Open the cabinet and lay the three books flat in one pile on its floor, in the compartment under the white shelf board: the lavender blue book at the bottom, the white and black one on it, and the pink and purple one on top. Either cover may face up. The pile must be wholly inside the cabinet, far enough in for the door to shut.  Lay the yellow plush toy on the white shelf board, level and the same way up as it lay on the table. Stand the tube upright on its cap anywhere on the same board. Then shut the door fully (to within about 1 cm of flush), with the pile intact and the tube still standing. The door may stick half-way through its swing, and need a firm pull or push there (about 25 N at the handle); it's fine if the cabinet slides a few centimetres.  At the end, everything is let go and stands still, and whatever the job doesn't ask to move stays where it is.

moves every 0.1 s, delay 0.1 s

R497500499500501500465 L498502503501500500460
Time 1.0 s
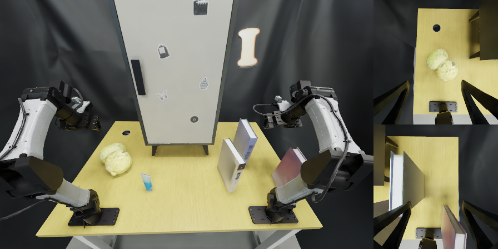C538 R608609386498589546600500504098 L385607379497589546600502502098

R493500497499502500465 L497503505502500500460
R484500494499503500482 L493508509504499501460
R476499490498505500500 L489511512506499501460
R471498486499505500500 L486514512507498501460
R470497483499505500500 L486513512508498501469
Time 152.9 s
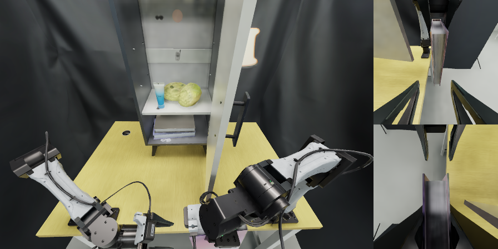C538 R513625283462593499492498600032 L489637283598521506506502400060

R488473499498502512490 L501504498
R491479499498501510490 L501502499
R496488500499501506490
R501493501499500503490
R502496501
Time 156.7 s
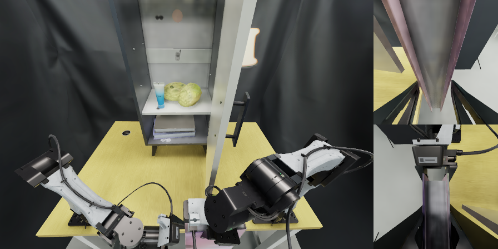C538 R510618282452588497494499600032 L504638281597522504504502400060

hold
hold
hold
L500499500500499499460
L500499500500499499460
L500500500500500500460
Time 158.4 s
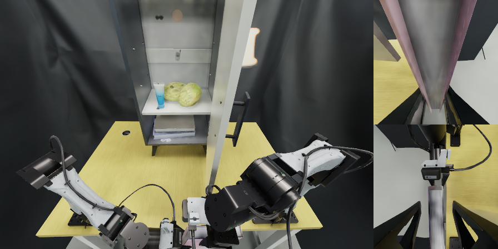C538 R509617282450586497494500600061 L502647282594534506503508400031

R524487506503501494500 L501469501495498488490
R529478506503501495500 L494479503497497492490
R524469502501499501485 L481487504498496496490
R518463501499497507485 L469495505499495499490
R514463505498497511491 L461497505495493498490
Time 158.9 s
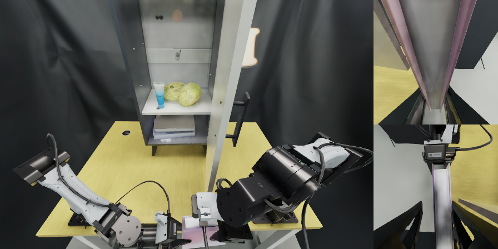C538 R515609283451587497492499600051 L501637283597523508507503400031

R515465505496495514500 L459499511491488496490
R516469509496494515500 L460506518487484495490
R515473510496493516500 L461511522484481495490
R513476510497494516500 L464517523482481495490
R509478510497494517500 L467518523482482494490
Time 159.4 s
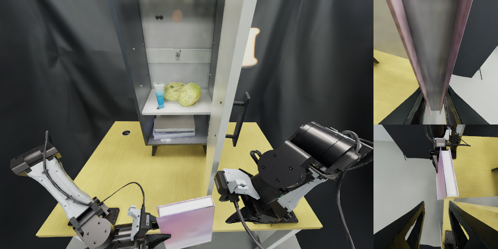C538 R524595287436576489486503599047 L485633286597515518520488403031

R507477510497495518500 L472519526482482494490
R507476510497495520500 L475519529484482494490
R507474509497495521500 L480517532485481494490
R507473509497495522500 L483516534486481494490
R506471510497497523500 L486514535487481494490
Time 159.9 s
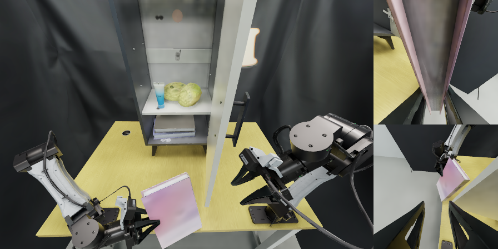C538 R532586293420558482481504598047 L476635295593510535536462415031

R505470510497498524500 L488514535488481494490
R505469510497499526500 L490513538489481495490
R505468511497499527500 L492513538489481495490
R506466512497500528500 L493512537490482495490
R508462511496501530500 L494512534490483495490
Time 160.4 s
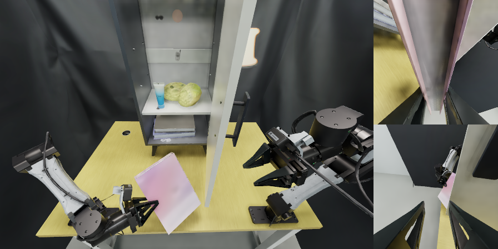C538 R539576300407530481481502598047 L473632309583505556546438437031

R505464508497501529500 L497510532491485495490
R506463508497501530500 L500508530490486494490
R505462509498502530500 L503504528490487492490
R505463509498502530500 L507500526489489491490
R505465506499502528500 L511497524489490490490
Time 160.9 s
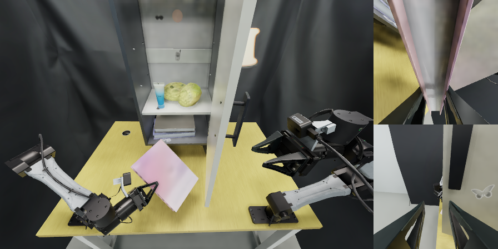C538 R544566306401497486486501599047 L471628323568502573544419461031

R505467506499502527500 L514497523489491490490
R505469506498501526500 L516499523489492491490
R505471508498502525500 L518500524490493491490
R504475508498501524500 L518501525490494491490
R504477505499500523500 L519504525490495491490
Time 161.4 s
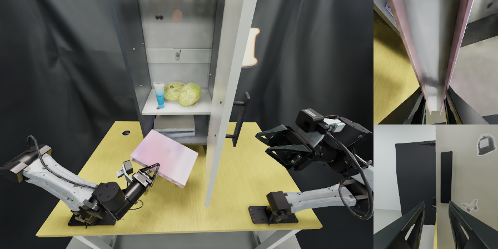C538 R546559310405469492492498600047 L472619336552499585523404484031

R502482506499500520500 L520505523491497492490
R501485504499499517500 L521507520493499495490
R501488504499499514500 L522511515494502499490
R498495504499499510500 L521514511496503503490
R495500504498500506500 L521515508498504506490
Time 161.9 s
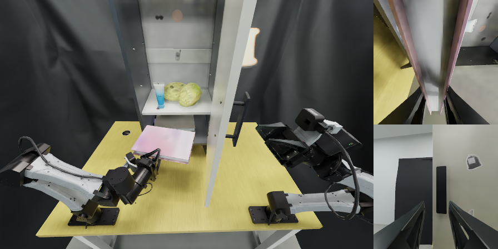C538 R546555313413451494494497600047 L472612347539497592499400497031

R492505505498500502500 L521517507499505509490
R491507505 L521518505499505510490
R489509505 L520516504499506510490
R488510505 L520517502499506511490
R488511504498500498500 L520518501500506512490
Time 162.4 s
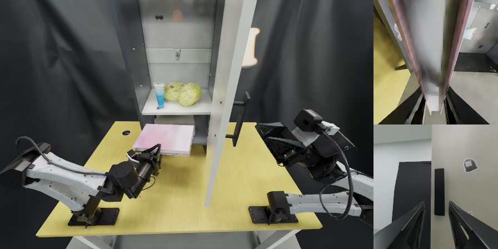C538 R546555314415447495496497600047 L473610352534497594491400500031

R487512505497500497500 L520520501500506514490
R487512505497500496500 L520520501500506514490
R488511505498501496500 L520520500500507514490
R488509504498500497500 L520520498500507514490
R489509504498500497500 L520521497500508515490
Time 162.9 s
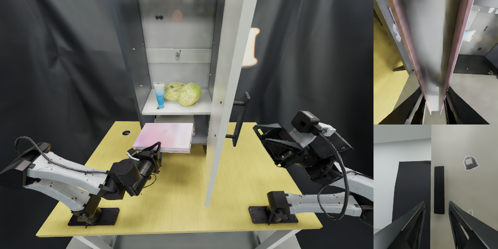C538 R545557314415448495495497600047 L473609353533497594490401500031

R489509504498500497500 L520522497500508515490
R489509504498500497500 L520521497500508515490
R491508504498500497500 L518520497500507514490
R495504503 L513516497500506511490
L507510498500503507490
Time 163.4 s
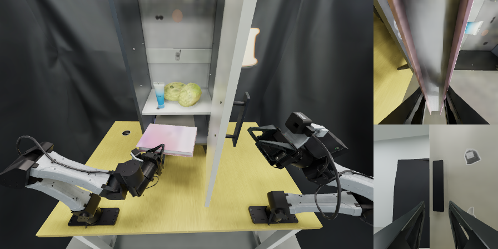C538 R542559315413450495495498600047 L477613353537499593498400500031

L501505500500501504490
L498501501
L497499501
L496498501
L497497501
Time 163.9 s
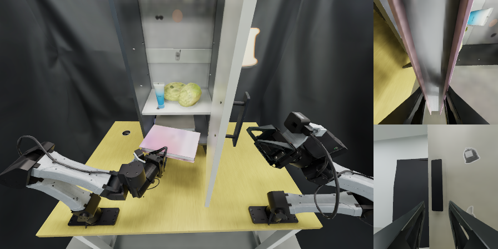C538 R542559316413451496496499600047 L479615352541502591504400500031

L497497501
L497497501
L497497501
L498497501
L499497500
L499497500
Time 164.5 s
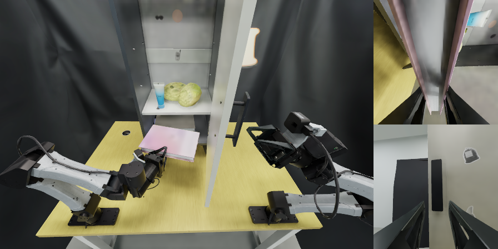C538 R542559316413451496496499600047 L478615352540502592504400500031

L499497500
L500498500
hold
hold
hold
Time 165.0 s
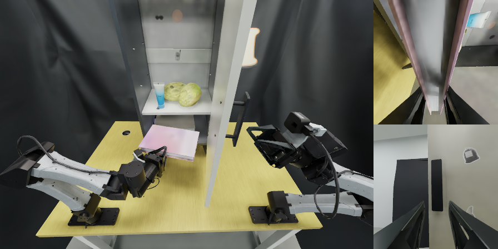C538 R542559316413451496496499600047 L478615352539502592503400500031

hold
hold
L502500505
L504500509500500499490
L507500522
L512501532501500498490
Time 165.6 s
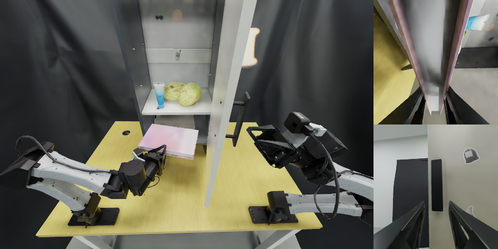C538 R542559316413451496496499600047 L477614355537501593502400500031

L515505539501500500490
L517509540501500501490
L516508530
L516506530500501501490
L514504533501500500490
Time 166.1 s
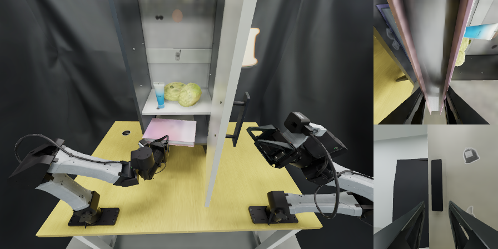C538 R542559316413451496496499600047 L478616371530501595501400501031

L514504536501499500490
L512506539501498500490
L512506539501499500490
L513503536501500499490
L510503537502500498490
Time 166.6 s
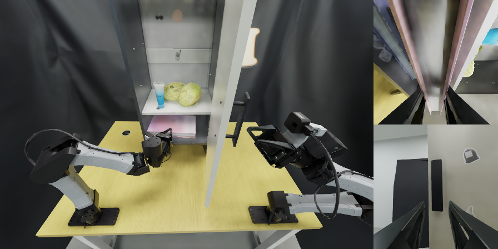C538 R542559316413450496496499600047 L481618387523502597503400502031

L507504538502499497490
L506503528502500498490
L503505520502500498490
L502506513503500497490
L505508507503501497490
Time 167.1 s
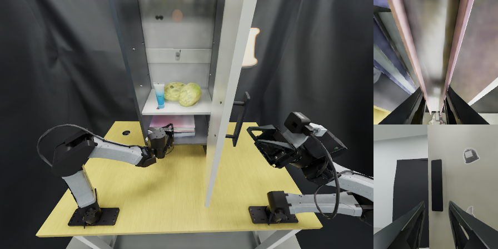C538 R542559316413450496496499600047 L480621400518503598503400502031

L506512503502501498490
L506511500501502499490
L505509498
L504507498501502499530
L504507498501502500530
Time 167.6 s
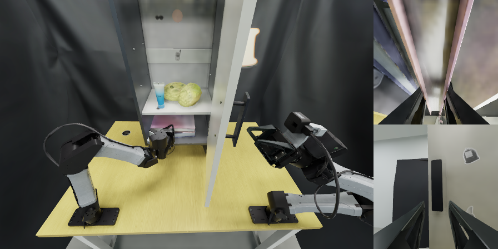C538 R542559316413450496496499600047 L480624402518502598503400502033

L504508498501502500526
L504515498498502504500
L504518498497502505500
L504520498497502506500
L504520498497502506500
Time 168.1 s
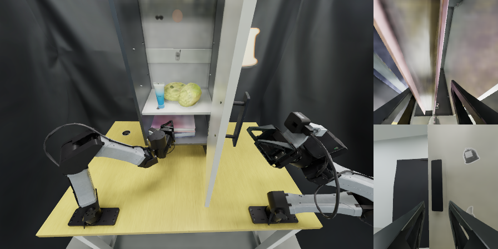C538 R542559316413450496496499600047 L480621402518498598497400498060

L503520498497502506500
L502518498497502505500
L497512497498499504500
L494511496498497503500
R500497501500502502500 L491511484498495503500
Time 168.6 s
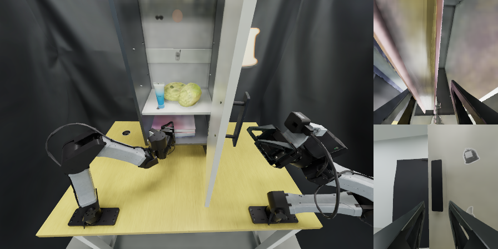C538 R542559316413450496496499600047 L481622402519498598498400498060

R500495502500503503500 L490512472497494503500
R495491503500503503500 L495514460497497505500
R488489504500503502500 L498511457497499506500
R486492504 L496509469497499505500
R479494503 L495510481496499509500
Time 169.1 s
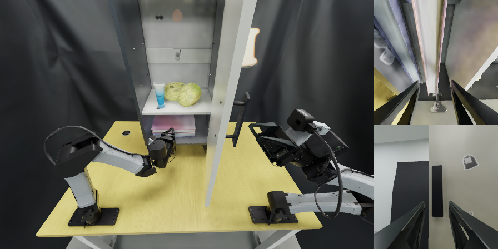C538 R542555316415447496497498600047 L483624389521498598498400499060

R475494501 L494512489495499512500
R480494501 L493514493495498512500
R483496502499501499500 L493508497496498510500
R487498502 L494503499497498508500
R488496501499501499500 L494497500497498507500
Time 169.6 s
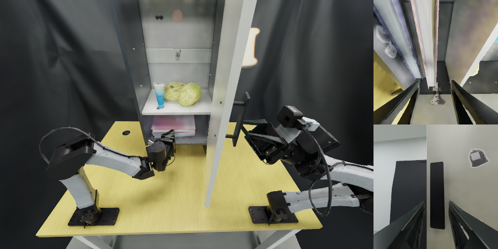C538 R534553315414448496496499600047 L483623386522500598500400500060

R487497501 L494494501498497506500
R488500501 L495493501498497505500
R491502501 L495498501498497505500
R492502500500500498500 L495500501498498505500
R493501500 L495499501498497505500
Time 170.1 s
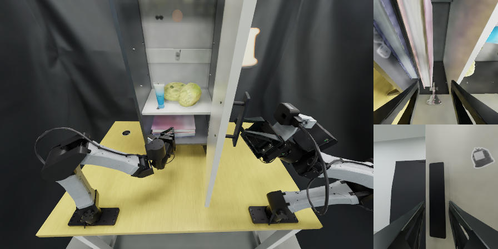C538 R532552315414449496496499600047 L483619386522499598499400499060

R492501500 L495496501498497504500
R491504499 L495494501498497504500
R492505499 L494497501498497504500
R493504499 L495501501498498505500
R494503499 L495505501498498505500
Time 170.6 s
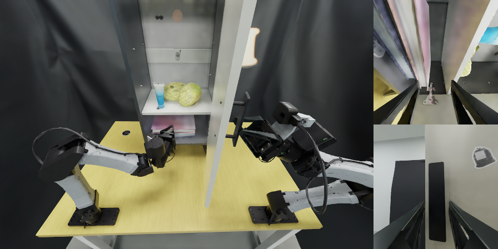C538 R531551316414449496496499600047 L483616386522498598498400499060

R495503499 L495505501497498505500
R495503499 L495505501497497505500
R496503500 L495505501497497505500
R497502500 L496505501498498505500
L497504500498498504500
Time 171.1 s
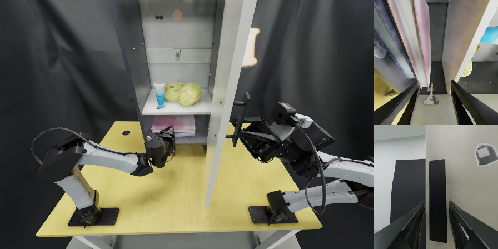C538 R530552315414450496496499600047 L483617386521499598500400499060

L498503500499499502500
L498502500
hold
hold
hold
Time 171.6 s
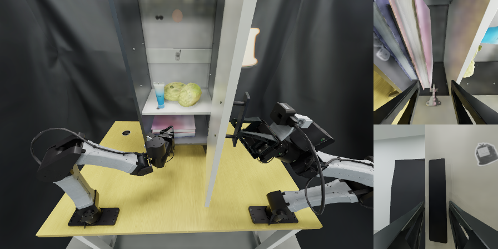C538 R529552315414450496496499600047 L482618386520501598502400501060

L502501505500501500500
L503501509500502500500
L505501522500503500500
L509502532500505501500
L510505540499505501500
L511511543498506503500
L508513541498504503500
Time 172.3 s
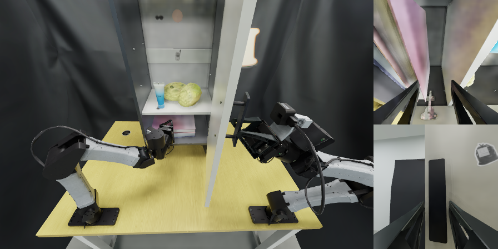C538 R529552315414450496496499600047 L481615396520499598500400500060

L503513541499501503500
L500513532499499503500
L498513523499498503500
L496511507499497502500
L493510498499496502500
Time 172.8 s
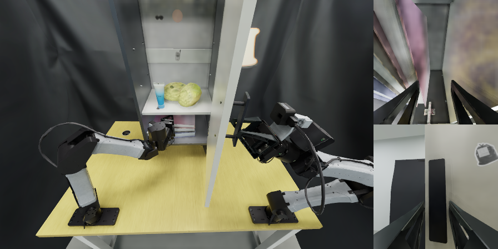C538 R529552315414450496496499600047 L481615407519500598500400500060

L490511482499496502500
L488512468498496503500
L489509465499498502500
L494504461499502502500
L495508461498505503500
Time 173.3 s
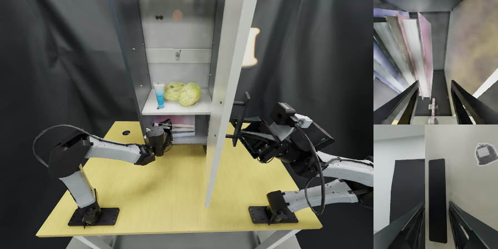C538 R529552315414450496496499600047 L477617399516501599502400501060

L497511466497506504500
L492510475496507505500
L485508483495508505500
L476507488495508505500
L473505492495508504500
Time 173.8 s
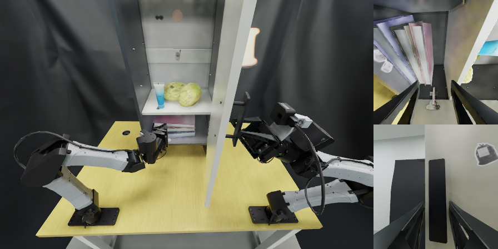C538 R529552315414450496496499600047 L473616388523504597504400503060

L471507496495506505500
L472510496495507505500
L474513493494507506500
L474514492494508505500
L475515491494508505500
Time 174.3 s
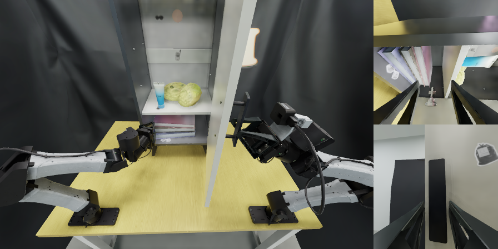C538 R529552315414450496496499600047 L459611386527506596504400505060

L475517490494508505500
L477519489494507505500
L478520487494507505500
L479521487495507505500
L479521486495507505500
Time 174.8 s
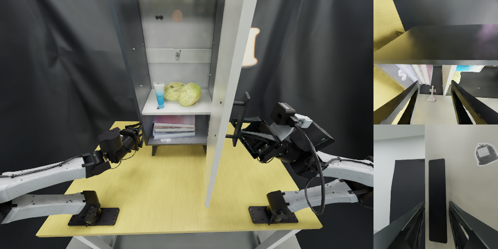C538 R529552315414450496496499600047 L445610382531508595504400507060

L480522486495507505500
L482522485495507505500
L484524484495507505500
L485525484495507505500
L486525483495507505500
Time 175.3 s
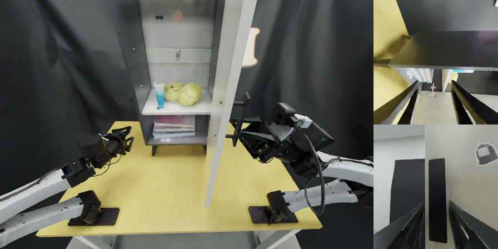C538 R529552315414450496496499600047 L434611376534507594502400507060

L487526484495506505500
L490527483496506505500
L493526485496506504500
L496523489496506504500
L497518492497504504500
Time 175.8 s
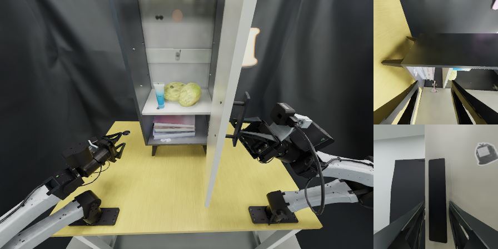C538 R529552315414450496496499600047 L425614369536507593502400507060

L498515494499503503500
L499512495500503502500
L497511497500501502500
L499509498
L499507498501501502500
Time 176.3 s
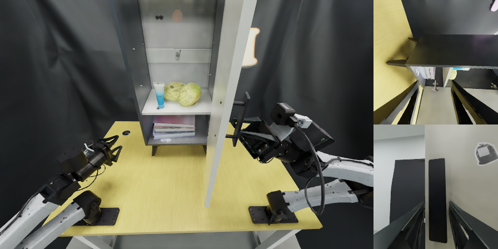C538 R529552315414450496496499600047 L422616366536506593502400506060

L498506499502500501500
L498506500
L501506501
L503507502499502502500
L504507502499502503500
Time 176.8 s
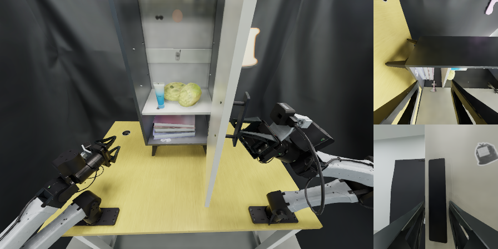C538 R529552315414450496496499600047 L421616365535504594501400504060

L504507502499502502500
L504506502499502502500
L504506502
L503504502
L501502502
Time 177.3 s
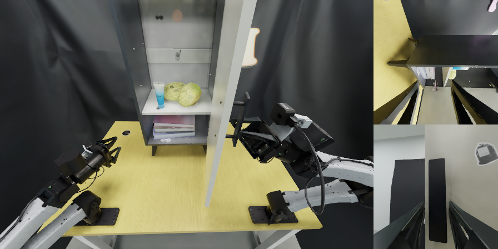C538 R529552315414450496496499600047 L421617365536505593502400505060

hold
L500498501
L500497501
L500498501
hold
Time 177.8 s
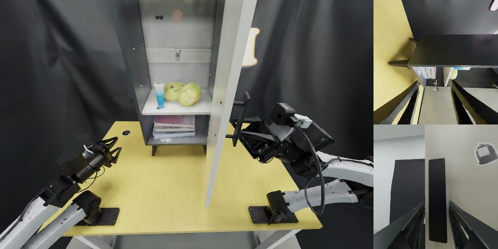C538 R529552315414450496496499600047 L422618366537506593503400505060

hold
hold
hold
hold
R500500500500500500460
R500500500500500500460
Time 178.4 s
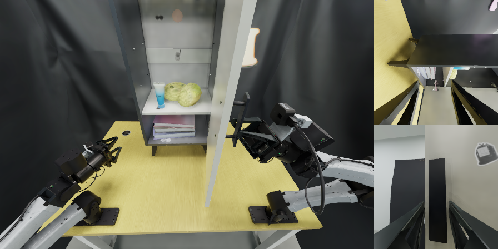C538 R529552316414450497497499600038 L421617366537505593503400505060

R500500499500499500471
R500500499500499500471
R500500499500499500471
R497497503500503501490
R493495506500507502490
R483492511500514503490
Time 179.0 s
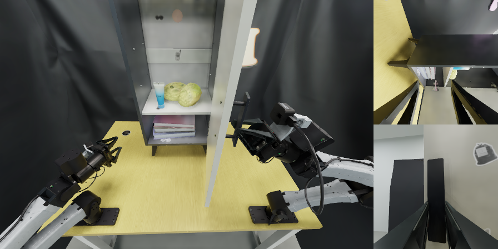C538 R529552316414450498498499600030 L421617366537505593503400505060

R476489515500520505490
R469489517499522504490
R467489518499522504490
R468490519499521504490
R468491520499520503490
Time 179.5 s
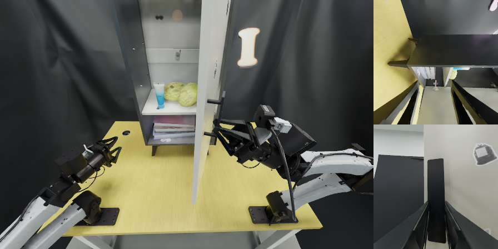C538 R514552318415449514517499599030 L421617366537505593503400505060

R469492521499520502490
R467495521499519501490
R467498522499518500490
R467498523499518499490
R465499525499518499490
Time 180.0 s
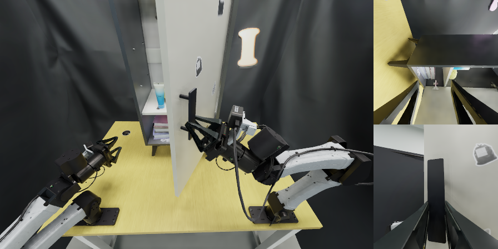C538 R501552323419449529534499594030 L421617366537505593503400505060

R464500526499518498490
R463501527499519498490
R463502528499519498490
R464503530499519497490
R465504531499518497490
